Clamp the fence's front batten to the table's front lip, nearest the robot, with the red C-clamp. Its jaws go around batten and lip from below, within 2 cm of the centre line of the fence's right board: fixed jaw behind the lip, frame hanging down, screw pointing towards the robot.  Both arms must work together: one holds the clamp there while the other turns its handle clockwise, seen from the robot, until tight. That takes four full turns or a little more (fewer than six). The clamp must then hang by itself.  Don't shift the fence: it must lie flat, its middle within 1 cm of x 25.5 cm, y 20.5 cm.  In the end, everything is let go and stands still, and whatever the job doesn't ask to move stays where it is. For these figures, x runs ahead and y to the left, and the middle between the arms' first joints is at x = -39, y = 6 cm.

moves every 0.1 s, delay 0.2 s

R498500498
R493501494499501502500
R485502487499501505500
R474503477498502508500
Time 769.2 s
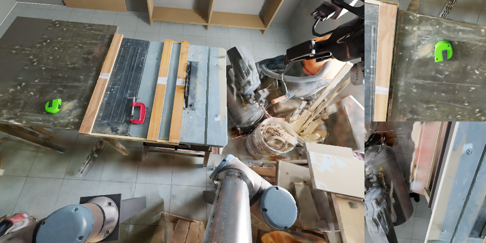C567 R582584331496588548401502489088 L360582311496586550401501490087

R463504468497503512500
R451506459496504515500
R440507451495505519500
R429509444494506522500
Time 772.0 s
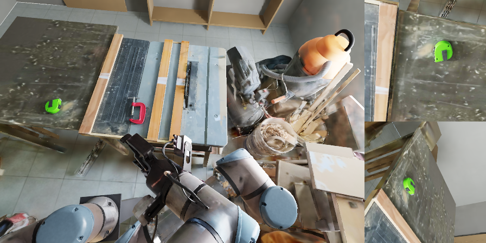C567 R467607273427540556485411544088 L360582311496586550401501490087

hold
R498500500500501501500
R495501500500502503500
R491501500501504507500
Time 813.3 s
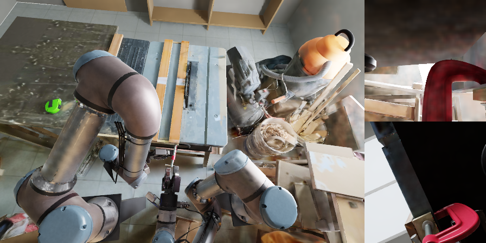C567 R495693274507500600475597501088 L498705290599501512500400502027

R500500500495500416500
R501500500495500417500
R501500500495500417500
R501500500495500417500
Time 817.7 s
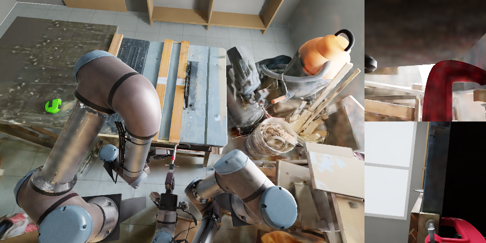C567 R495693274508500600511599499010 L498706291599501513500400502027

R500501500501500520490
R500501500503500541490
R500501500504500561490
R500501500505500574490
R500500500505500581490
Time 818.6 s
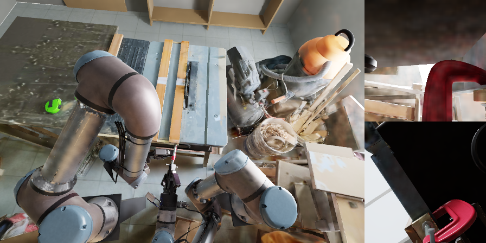C567 R495693274508500600425566506010 L498706290599500513500400502027

R500500500505500586490
R500500500505500587490
R500500500506500587490
R500500500506500587490
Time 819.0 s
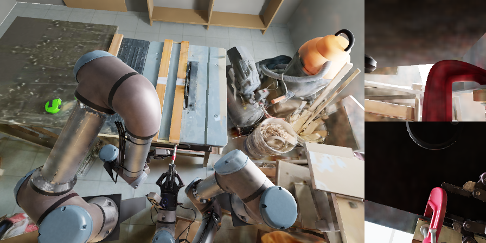C567 R495693275508500600401511508010 L498706290599500513500400502027

R500500500506500588490
R500500500506500588490
R500500500506500589490
R500500500506500590490
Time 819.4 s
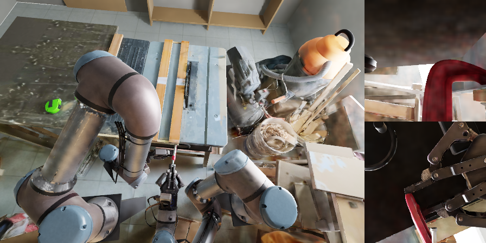C567 R495693275508500600417444506010 L498706290599500513500400502027

R500500500506500591490
R500500500506500591490
R500500500506500592490
R500500500506500593490
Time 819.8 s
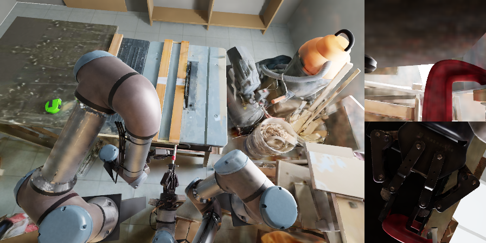C567 R495693275508500600472404502010 L498706291599500513500400502027

R501501500506500593490
R501501500506500594490
R501501500506500594490
R500501500506500595490
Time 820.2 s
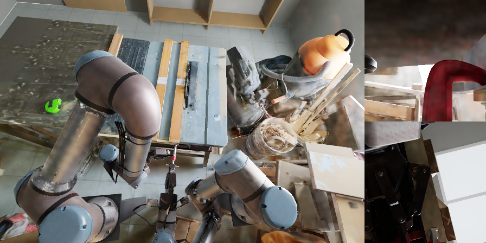C567 R495693275508500600548412496010 L498706291599501513500400502027

R500500500506500596490
R500501500506500596490 L501499499
R500501500506500597490 L501498499
R500501500506500597490 L501498499
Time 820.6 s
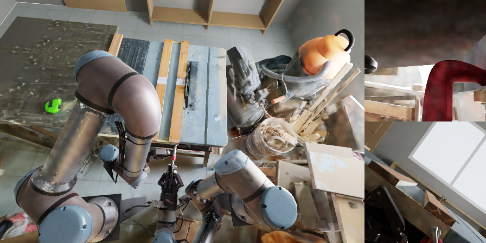C567 R495693275508500600590456493010 L498706291599501513500400502027

R500501500506500598490 L501499499
R499501500506500598490
R499501500506500599490
R499501500506500599490
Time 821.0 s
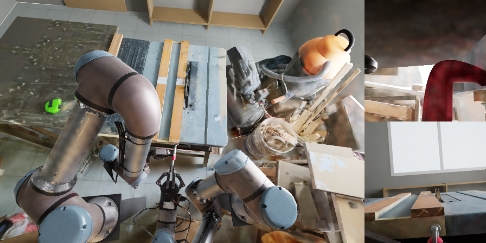C567 R496693275508500600597525493010 L497706291599501513500400502027

R499501500506500599490
R499501500506500600490
R499500500506500600490
R500500500506500600490
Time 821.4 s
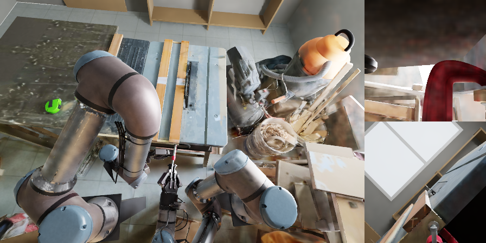C567 R496693275508500600557582496010 L498706291599501513500400502027

R500500500506500601490
R500500500506500601490
R500500500506500601490
R500500500506500601490
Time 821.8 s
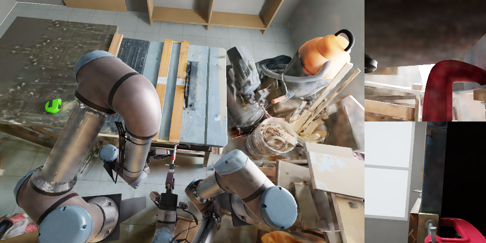C567 R495693275508500600490600501010 L498706290599501513500400502027

R500500500506500602490
R500500500506500602490
R500500500507500602490
R500500500507500603490
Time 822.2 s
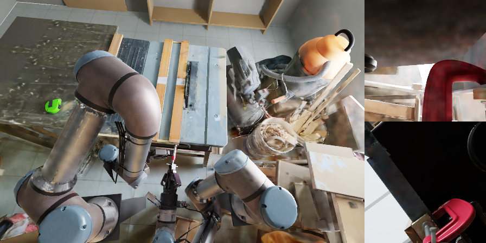C567 R495693275508500600428569506010 L498706290599500513500400502027

R500500500507500603490
R500500500507500604490
R500500500507500604490
R500500500507500605490
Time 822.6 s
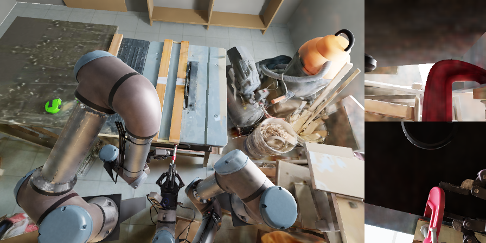C567 R495693275508500600400506508010 L498706290599500513500400502027

R500501500507500605490
R500501501507500606490
R500501501507500606490
R500501501507500607490
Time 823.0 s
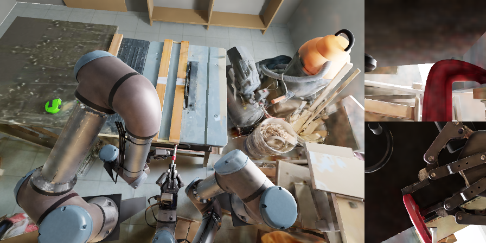C567 R495693275508500600420440506010 L498706290599500512500400502027

R500501501507500608490
R500501501507500608490
R500500501507500609490
R500500501507500610490
